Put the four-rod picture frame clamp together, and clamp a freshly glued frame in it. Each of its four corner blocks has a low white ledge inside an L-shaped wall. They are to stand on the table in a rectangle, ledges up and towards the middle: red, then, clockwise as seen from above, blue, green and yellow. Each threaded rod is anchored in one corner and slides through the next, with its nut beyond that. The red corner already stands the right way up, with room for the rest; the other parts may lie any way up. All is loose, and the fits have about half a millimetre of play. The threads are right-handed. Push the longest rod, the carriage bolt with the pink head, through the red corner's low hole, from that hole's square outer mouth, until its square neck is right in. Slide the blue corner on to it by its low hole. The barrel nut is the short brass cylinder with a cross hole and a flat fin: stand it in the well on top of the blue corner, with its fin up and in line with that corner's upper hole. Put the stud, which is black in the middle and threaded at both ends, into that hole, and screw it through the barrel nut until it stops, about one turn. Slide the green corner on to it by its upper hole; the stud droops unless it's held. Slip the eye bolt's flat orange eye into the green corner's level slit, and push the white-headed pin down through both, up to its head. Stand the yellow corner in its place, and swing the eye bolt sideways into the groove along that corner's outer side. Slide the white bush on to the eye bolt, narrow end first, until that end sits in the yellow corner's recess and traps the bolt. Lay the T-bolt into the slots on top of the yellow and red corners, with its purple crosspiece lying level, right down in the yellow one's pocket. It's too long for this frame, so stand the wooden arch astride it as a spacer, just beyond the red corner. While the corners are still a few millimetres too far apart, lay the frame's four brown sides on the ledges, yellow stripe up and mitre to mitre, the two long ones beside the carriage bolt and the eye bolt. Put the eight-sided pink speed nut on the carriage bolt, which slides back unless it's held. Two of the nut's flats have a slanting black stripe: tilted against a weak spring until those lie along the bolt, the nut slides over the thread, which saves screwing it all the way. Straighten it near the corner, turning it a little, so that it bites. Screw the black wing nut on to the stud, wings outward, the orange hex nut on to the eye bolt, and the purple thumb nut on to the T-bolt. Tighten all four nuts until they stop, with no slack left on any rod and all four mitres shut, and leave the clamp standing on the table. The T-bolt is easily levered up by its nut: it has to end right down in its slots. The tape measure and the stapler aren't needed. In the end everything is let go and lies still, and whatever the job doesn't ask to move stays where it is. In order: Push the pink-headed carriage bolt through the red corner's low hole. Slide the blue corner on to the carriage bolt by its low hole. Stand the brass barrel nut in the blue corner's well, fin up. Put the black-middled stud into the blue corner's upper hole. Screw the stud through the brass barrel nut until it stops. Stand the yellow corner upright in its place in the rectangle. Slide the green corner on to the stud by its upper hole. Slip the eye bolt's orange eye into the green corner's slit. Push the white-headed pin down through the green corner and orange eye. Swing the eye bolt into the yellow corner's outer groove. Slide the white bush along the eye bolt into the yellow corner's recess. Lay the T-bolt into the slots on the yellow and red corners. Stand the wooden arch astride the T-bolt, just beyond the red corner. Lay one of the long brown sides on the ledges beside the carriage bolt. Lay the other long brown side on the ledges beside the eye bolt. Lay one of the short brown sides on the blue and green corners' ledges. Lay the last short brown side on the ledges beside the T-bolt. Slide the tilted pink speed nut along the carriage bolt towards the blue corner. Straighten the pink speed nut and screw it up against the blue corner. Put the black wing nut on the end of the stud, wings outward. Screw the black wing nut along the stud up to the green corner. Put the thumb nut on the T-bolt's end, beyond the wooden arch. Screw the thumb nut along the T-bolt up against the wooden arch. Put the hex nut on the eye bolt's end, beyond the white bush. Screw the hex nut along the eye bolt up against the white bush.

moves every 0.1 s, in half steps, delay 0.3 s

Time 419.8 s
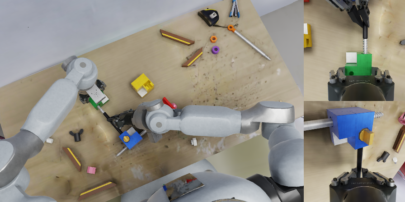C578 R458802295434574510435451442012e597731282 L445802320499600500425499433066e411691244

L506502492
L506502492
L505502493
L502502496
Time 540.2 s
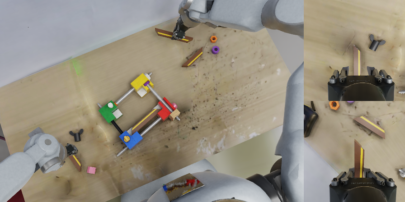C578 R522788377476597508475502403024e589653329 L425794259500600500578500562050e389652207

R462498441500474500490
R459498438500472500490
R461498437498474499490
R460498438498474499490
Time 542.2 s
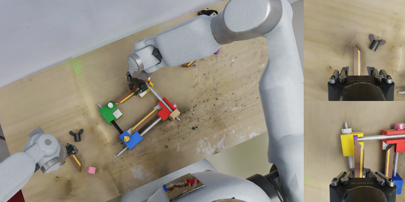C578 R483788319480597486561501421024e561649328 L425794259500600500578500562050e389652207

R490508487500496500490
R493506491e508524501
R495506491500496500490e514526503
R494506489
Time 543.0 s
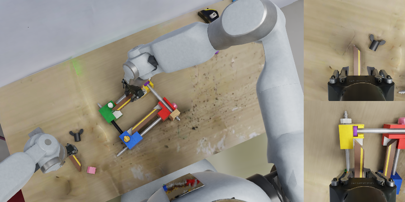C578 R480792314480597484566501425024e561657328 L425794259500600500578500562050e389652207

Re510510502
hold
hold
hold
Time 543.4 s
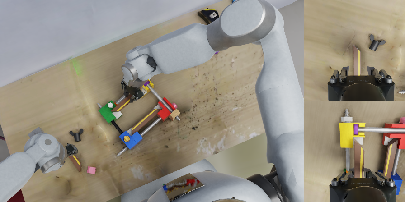C578 R479792314481597483567501426024e561658328 L425794259500600500578500562050e389652207

R502504501
R502508501
R501508503
R499508502e511520500
R500508500e513522501
R499506497
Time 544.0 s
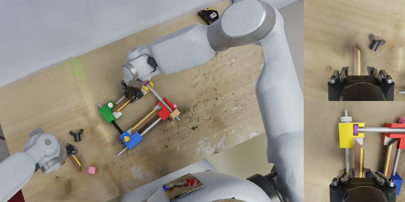C578 R479793313481597483567500426024e561659328 L425794259500600500578500562050e389652207

R500506500
R499506502
R497512501
R497516503e505526498
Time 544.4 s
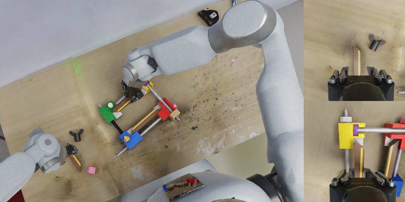C578 R479795314481597483567500426024e562662328 L425794259500600500578500562050e389652207

R497520501e507530499
R498520499
R500518500
R498512499
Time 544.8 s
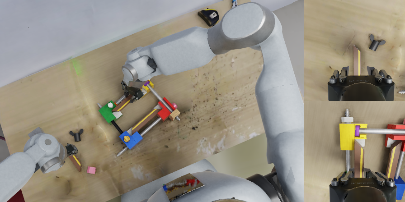C578 R479797314481597484568501426024e563665328 L425794259500600500578500562050e389652207

R498510499
R498510499e507518499
R498512499e510522497
R499512497
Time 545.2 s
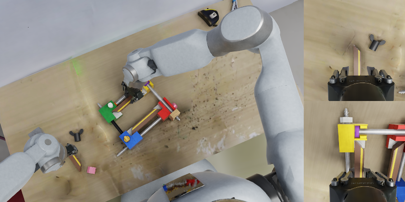C578 R479800314481597483567500426024e563668328 L425794259500600500578500562050e389652207

R501510498
R500508500
R497504501
hold
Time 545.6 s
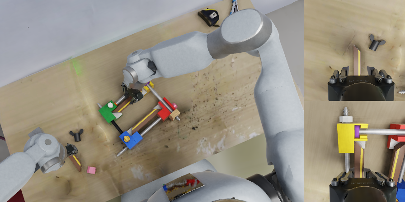C578 R479802314481597483567500426024e564671327 L425794259500600500578500562050e389652207

hold
hold
R499500497500500500514 L498522499
R501500498500500500514 L495544496
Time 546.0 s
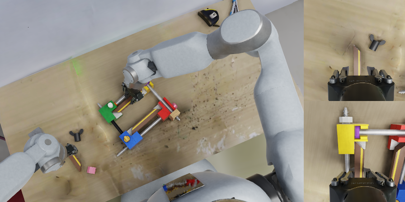C578 R479803314481597483567500426024e563672327 L425794259500600500578500562050e389652207

R501500498500500500512 L494550498
L494546500
R504476502e518496503 L498542504e504532512
R506454502e527480507 L500538506e503534510
R515442515500500500513 L500522504502498501460
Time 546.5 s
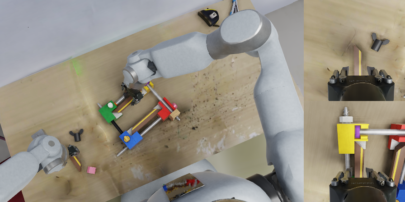C578 R479803314481597483567501426036e563672327 L425800258501600500578500562050e390655210

R531442526500500500513 L498506506502500501460
R532452528503502499509 L498500504500500500462
R542478530503500497500 L498500504500500500477
R553496535504498495500 L498500504500500500477
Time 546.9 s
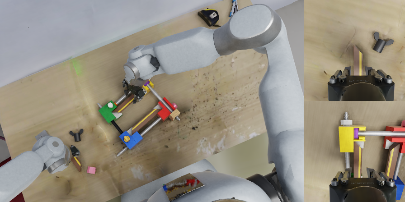C578 R481795316481597483567500426044e568668328 L425808258500600500578500563031e390661213

R564504544505500493500 L498500504500500500477
R537500526
R537500526503500497500
R550502536
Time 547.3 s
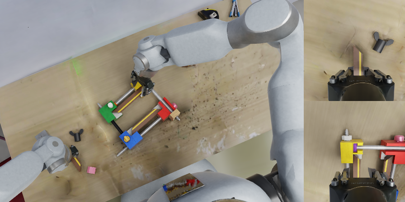C578 R489791322483597485567501426049e575663329 L425808258500600500578500563024e390661213

R564504544504500495500
R541502527
R535500525503500497500 Le499506491
R548502535504498495500 Le497508490
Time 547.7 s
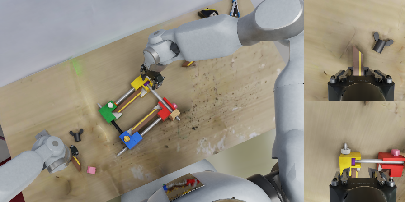C578 R500791330486598488568501426049e580660329 L425808259500600500578500563024e390661213

R563504545505500493500
R537500530
R538500529
R550502536503500497500
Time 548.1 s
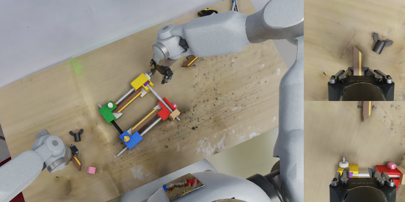C578 R508792335488599490568501427049e584658329 L425808259500600500578500563024e390662212

R566504549505502493500e512474498
R538500529e497476501
R538500535506500496500
R548502537506498496500
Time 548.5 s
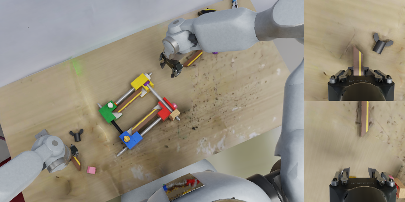C578 R518793342491599492568501427049e589656329 L425808259500600500578500563024e390662212

R563504547504500495500
R537500530
R539500531504502495500e496480498
R545500533504500495500e496476500
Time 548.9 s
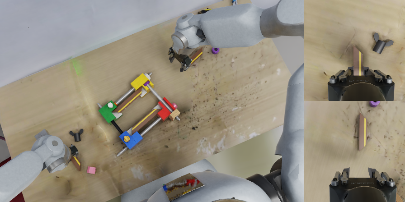C578 R528793349494600495569501427049e590653328 L425808259500600500578500563024e390662212

R549502538506500496500
R539500531505500498500
R525500519
R519498517e488486502
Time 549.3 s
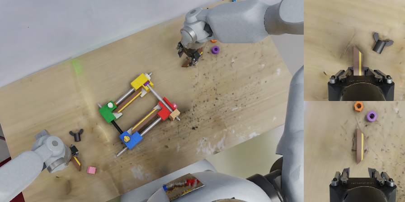C578 R536794355496600497569501427049e591650328 L425808259500600500578500563024e390662212

R520500515501500498500e485484500
R523500518 Le499506491
R514500514503500499500 Le499506491
R514498512
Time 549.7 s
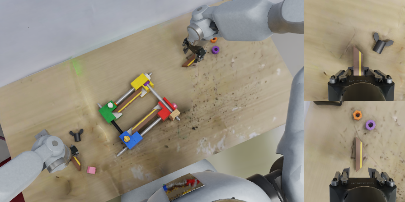C578 R540794358497600498568501427049e592649328 L425808259500600500578500563024e390662212

R513498510
R511498509501500498500e487488501
R509498510e482488501
R508498512
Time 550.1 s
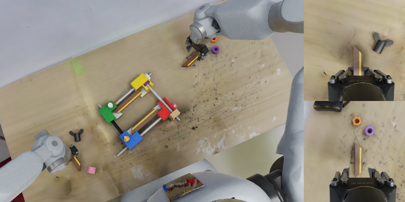C578 R544795361498600500569501427049e591648328 L425808259500600500578500563024e390663211

R509498510
R506498507
R505498504
R503498503
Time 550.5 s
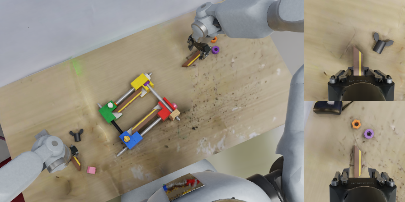C578 R546795362499600500569501428049e590647328 L425808259500600500578500563024e390663211

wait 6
L506472502
L510442506
L517420516
L523410518
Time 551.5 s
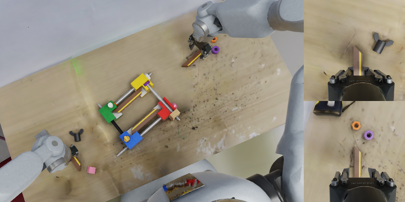C578 R547795363499600500569501427049e590646328 L425807259500600500578500563024e390662210

L542418530e498494478
L558432539e500506504
L565464542
L562488545
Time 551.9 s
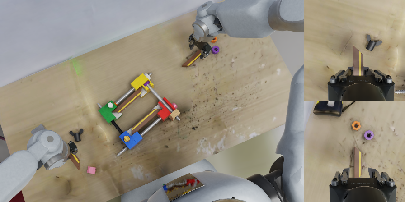C578 R547794363499600500569501427049e590646328 L428791262500600499578501563024e389657206

L554498537
L551500538500498500490e511534546
L554500542e514544545
L558500543
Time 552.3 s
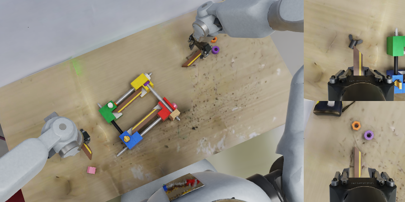C578 R547794363499600500569501427049e590646328 L441784270501600500578500563024e390659213

L555500544
L554502542e522546546
L554502542e525556540
L557510541500496500490
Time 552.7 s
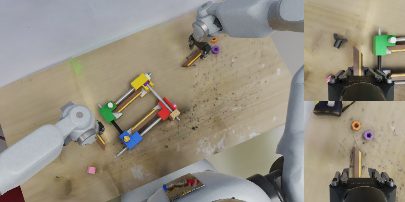C578 R547794363499600500569501427049e590646328 L453784278501600500577499563024e394665224

L549514539
L538516529e527546528
L529514525e522548515
L519508512
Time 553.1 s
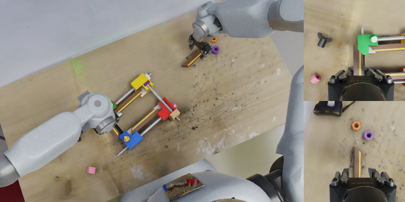C578 R547794363499600500569501427049e590646328 L465785287501600500577500564024e399674233

L513508512
L511512511
L513514510e514530503
L509512510e512530498
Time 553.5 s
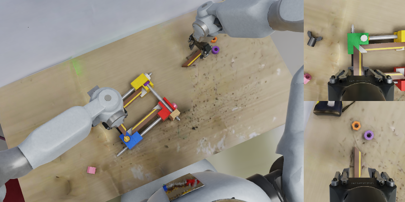C578 R547794363499600500569501427049e590646328 L470787291501600500577500564024e403680238

L510510506
L508506507
L507506505
L507506505
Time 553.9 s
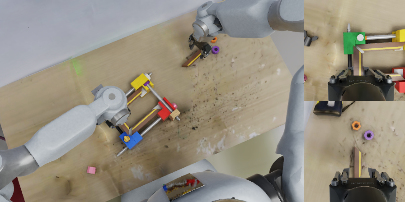C578 R547794363499600500569501427049e590646328 L473790292501600500577500564024e405684239

L506506507e507518499
L504506506e506520496
L504504502
hold
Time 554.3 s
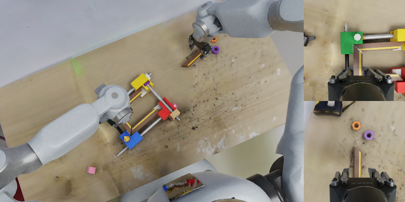C578 R547794363499600500569501427049e590646328 L474791293500600500577500564024e406686240

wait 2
L498504499
L498508495
L498510495
L497510497
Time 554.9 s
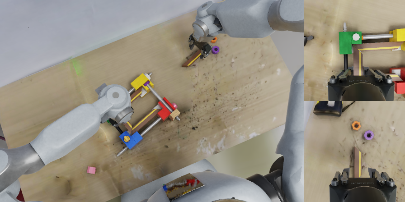C578 R547794363499600500569501427049e590646328 L475791294500600500577500564024e407688240

L496508498
L497508497
L499508497
L499508497
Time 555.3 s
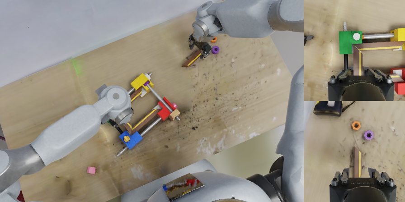C578 R547794363499600500569501427049e590646328 L475793293501600500577500564024e407689239

L497508497e501512492
L497508497e500512489
L494508498
L494508500
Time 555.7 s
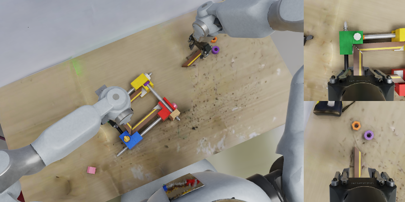C578 R547794363499600500569501427049e590646328 L475794293500600500577500564024e407689239

L496510498
L496512498
L496518498
L499520497
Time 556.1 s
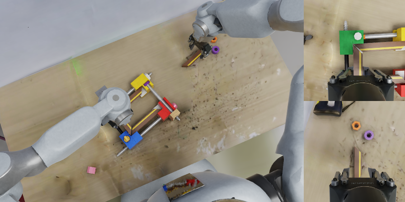C578 R547794363499600500569501427049e590646328 L474796293501600500577500564024e408691238

L499516497
L499514497
L500514500
L501512498
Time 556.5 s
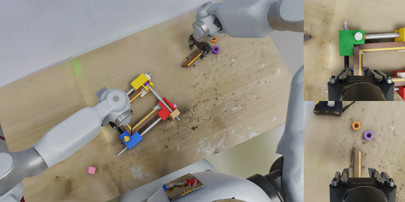C578 R547794363499600500569501427049e590646328 L474799293501600500577500564024e408692238

L501512498
L501512498e505514493
L501508498e504512495
hold
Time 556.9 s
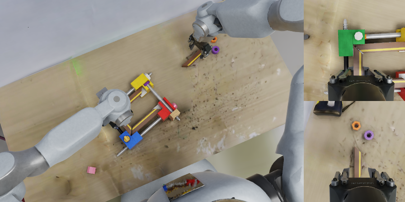C578 R547794363499600500569501427049e590646328 L474801293500600500576500564024e409693238

hold
hold
hold
R500522500 L500500500500498500514
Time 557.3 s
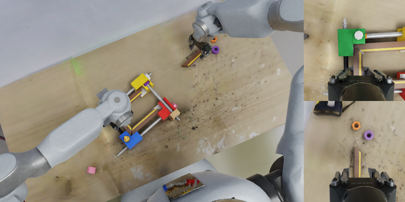C578 R547794363499600500569501427049e590647328 L474802292500600500577500564024e409695237

R502542501 L500500500500498500514
R503550499 L500500500500500500512
R501546503
R497544501 L504474500
R496542498e472528504 L508448501
R496524498501500498460e478514502 L499438487504506500519
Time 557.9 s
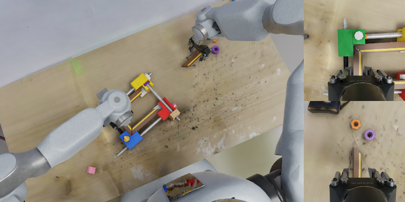C578 R547802362499600500569501427049e588652329 L474802293500600500576500565037e409694237

R501508503501500498460 L486442466504514500519
R500502504503500499462 L488458467502514501513
R499502502500500500476 L484484461506520500500
R500502500500500500476 L470502442508526501500
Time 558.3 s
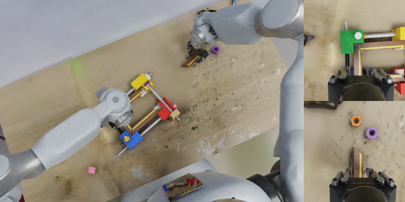C578 R547808362499600500569501427031e585656329 L474793291500600501578499562048e406691235

R500502500500500500476 L471508438506522502500
L478506443506524500500
L469508438506528500500
L473508444504522502500
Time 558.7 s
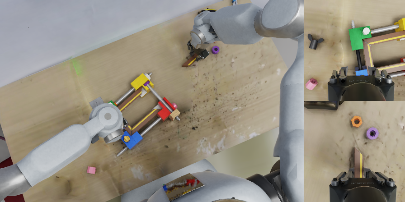C578 R547808363499600500569501427024e585656329 L468789284499600505586498552056e400686227

L477506445506522502500
L470506442508526501500
L474508442504522500500
Re491496501 L475508444504522500500
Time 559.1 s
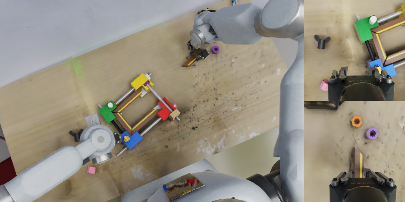C578 R547808363499600501569501427024e585656329 L461791273499599512594497534056e395682214

Re491496501 L469508440506526500500
L472508443504520502500
L476506447504520502500
L475506451504522500500
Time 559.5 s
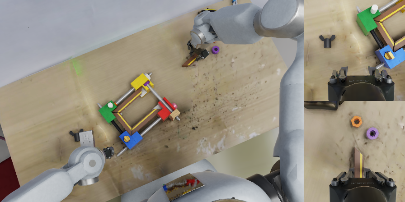C578 R547808363499600501569501427024e584656329 L454792263500598518599497515056e391676200

L476508449502516501500
L484506465502512501500
L491504470503512499500
L486502475502510501500
